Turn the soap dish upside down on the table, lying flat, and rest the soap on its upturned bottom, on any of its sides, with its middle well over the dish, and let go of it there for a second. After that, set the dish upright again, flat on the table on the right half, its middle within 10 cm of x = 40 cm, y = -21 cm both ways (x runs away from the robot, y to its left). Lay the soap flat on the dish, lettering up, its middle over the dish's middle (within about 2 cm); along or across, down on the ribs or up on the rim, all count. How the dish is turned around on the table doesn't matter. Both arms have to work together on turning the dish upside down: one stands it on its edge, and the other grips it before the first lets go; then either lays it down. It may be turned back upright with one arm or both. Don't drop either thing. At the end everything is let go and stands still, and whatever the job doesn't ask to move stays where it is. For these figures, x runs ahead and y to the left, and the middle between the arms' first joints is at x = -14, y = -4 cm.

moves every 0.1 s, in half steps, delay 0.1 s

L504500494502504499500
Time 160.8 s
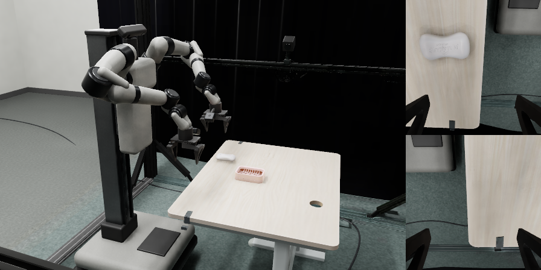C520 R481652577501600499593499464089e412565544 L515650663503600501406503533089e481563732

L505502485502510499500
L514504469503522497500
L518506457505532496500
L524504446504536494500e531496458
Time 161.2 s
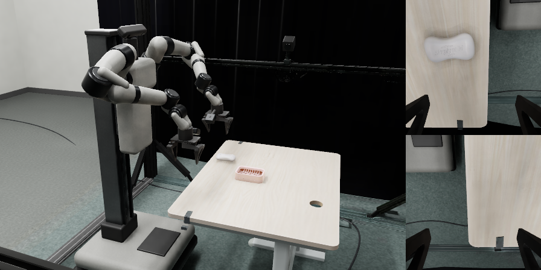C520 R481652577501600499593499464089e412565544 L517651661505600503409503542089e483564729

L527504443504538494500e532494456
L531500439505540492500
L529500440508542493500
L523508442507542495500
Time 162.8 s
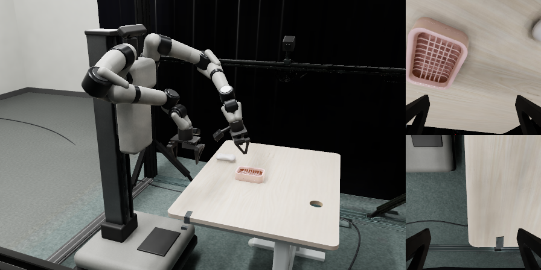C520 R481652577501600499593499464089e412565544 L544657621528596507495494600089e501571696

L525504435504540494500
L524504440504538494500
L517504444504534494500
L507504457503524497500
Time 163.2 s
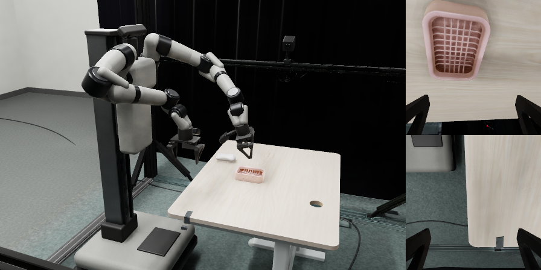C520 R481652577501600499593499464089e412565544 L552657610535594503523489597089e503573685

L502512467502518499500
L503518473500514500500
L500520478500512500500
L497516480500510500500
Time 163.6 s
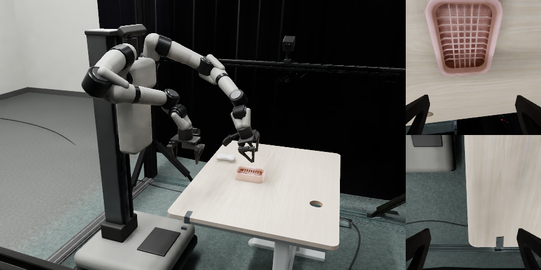C520 R481652577501600499593499464089e412565544 L554659606537593501531487594089e503574679

L494514485500506500500
L493514488
L493516492
L493514492
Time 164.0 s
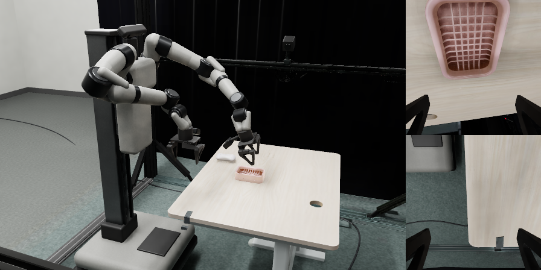C520 R481652577501600499593499464089e412565544 L554662605537593501533486593089e503576677

L493514492
L493514492
L493510492
L493506492
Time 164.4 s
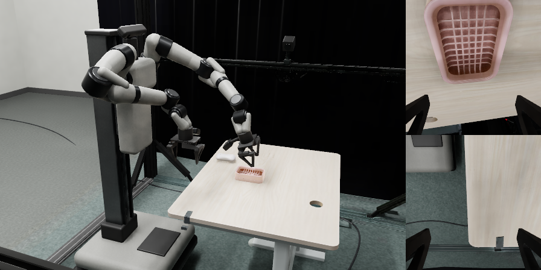C520 R481652577501600499593499464089e412565544 L554663605537593501534486593089e502577676

L493504494
L495504493
L495504493
L496502495
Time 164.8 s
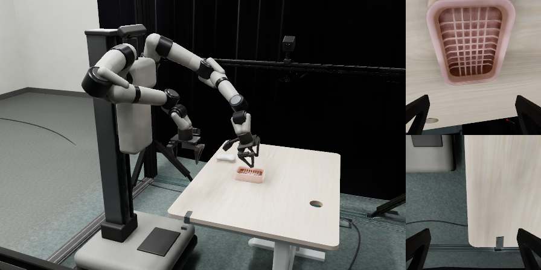C520 R481652577501600499593499464089e412565544 L553664604537593500534486593089e502578676

hold
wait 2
L498516505
L495534510
L493542509
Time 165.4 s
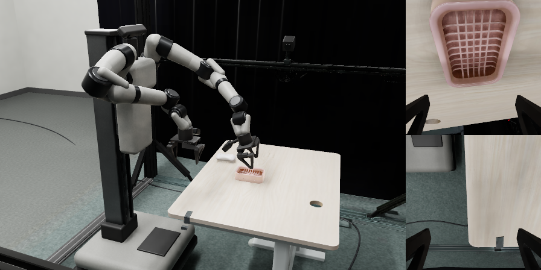C520 R481652577501600499593499464089e412565544 L553665604537593499535487593089e502579676

L495542508
Re507480506 L497538503
Re509478507 L496534500
R508494499 L499526509506500498500
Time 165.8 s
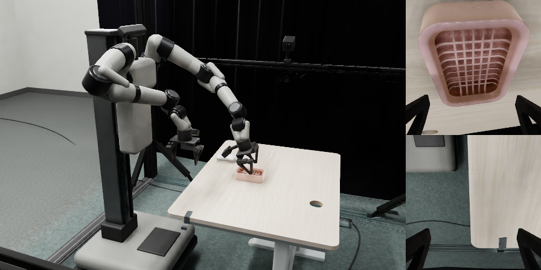C520 R480653577499600500593501464089e412564545 L553672605536593500534487593089e502582675

R507496502 L505518519511500496500
R499502503 L504518516509500496500
L501520508
Re507480508 L494526502491502505500
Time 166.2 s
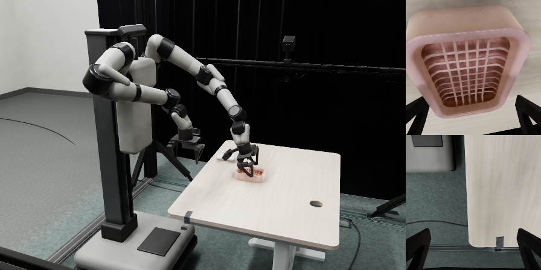C520 R481652577501600499593499465089e412562545 L554676607538592503534483593089e502584674

Re507478508 L494526500480502510500
R504496499 L498524507479498508500
L507518512481496507500
L504508505489500504491
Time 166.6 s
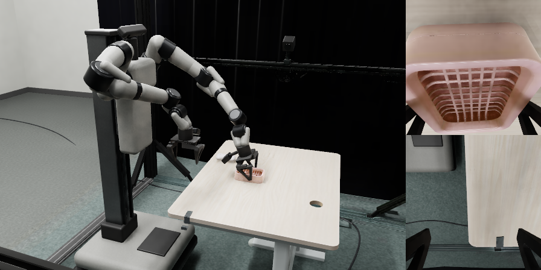C520 R481652577500600499593499464089e413560546 L552681607533594491535496593089e502587676

L503502507498500501491
L502500506500498500495
L502500506500498500495
L502500506500500500495
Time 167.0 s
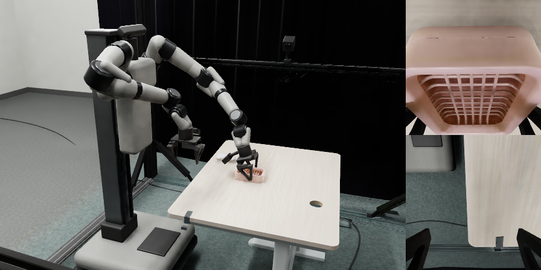C520 R481652577501600499593499464089e413560546 L553681607532594488535500593085e502587678

R502500499502500499500 L501496504501494502505
R506500500506500498500 L501490504502490506500
R517500500513500495500 L500482500504480511500
R527498498517502494500e494492500 L497478499506472515500
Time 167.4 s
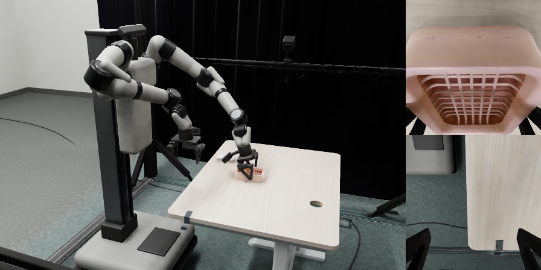C520 R483651578502600503594499466089e413560546 L553680607529595491530500595085e502587678

R526502495521502494500e494494500 L493480492505470519500
R529500498522500492500 L491482486503470520500
R537494497522502490500 L485486484501470521500
R529504498523504493500 L481490484502470523500
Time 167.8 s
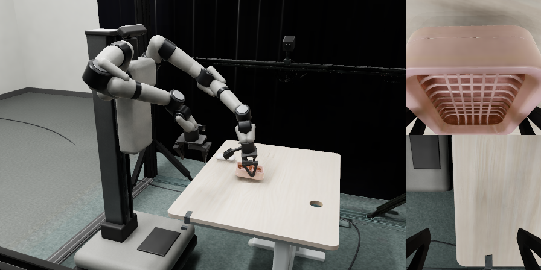C520 R490650578508598518594498466089e412559546 L551677607517599499508500600085e502587675

R526506501524502495500 L481492484500470523500
R530502499523502493500 L479492484498470524500
R530502499525500493500 L479494484497470525500
R529504502525500493500 L479494484497470525500
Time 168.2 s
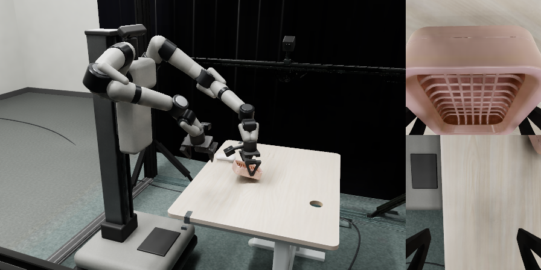C520 R497650578515593534594498465089e413562545 L548675604500600500486500599085e502588672

R527506503523500493500 L477494485495470526500
R526504505524500495500 L477494483492470524500
R528502506526498495500 L479494484492472524500
R528502506526498495500 L480494486491472527500
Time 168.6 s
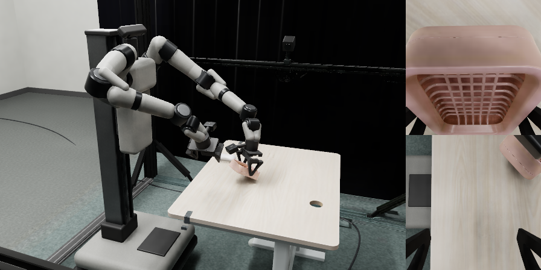C520 R504649578521585548593498464089e414566544 L544673601483598493464501593085e502590672

R528504506526500495500 L480494486488472526500
R527504509526500495500 L479496489488472524500
R528504506526498495500 L482498492488472524500
R528504506525498493500 L485494489486472525500
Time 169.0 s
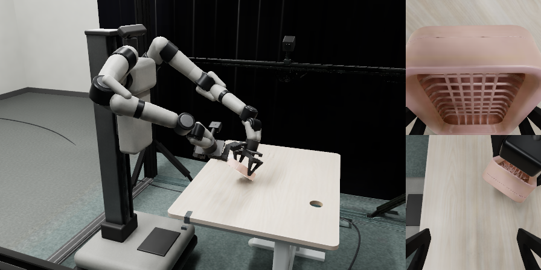C520 R511649578525574562593498464089e417572543 L540672598469593480446500584085e502593674

R529504508525498493500 L482494487483474523500
R527504509526498495500 L482496487481474522500
R529502508528498494500 L486498490481474522500
R529502508527498492500 L488500492481474522500
